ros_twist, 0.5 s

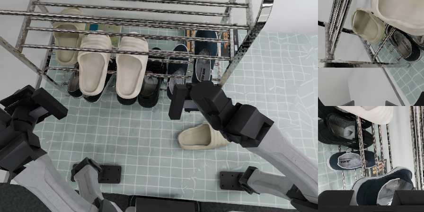R 285 -85 303, 72 27 -64, 69 -12 71, 14. L 213 462 313, 84 19 -51, -38 -45 -80, 54. Camera 23 48 915, 30 1 -96, 5 -100 0

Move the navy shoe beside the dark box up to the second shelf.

right_twist: {linear: {x: 0.035, y: -0.024, z: -0.034}, angular: {x: -0.02, y: 0.04, z: -0.05}}
right_gripper: {position: 0.000}
left_twist: {linear: {x: 0.000, y: 0.000, z: 0.000}, angular: {x: 0.00, y: 0.00, z: 0.00}}
left_gripper: {position: 0.054}
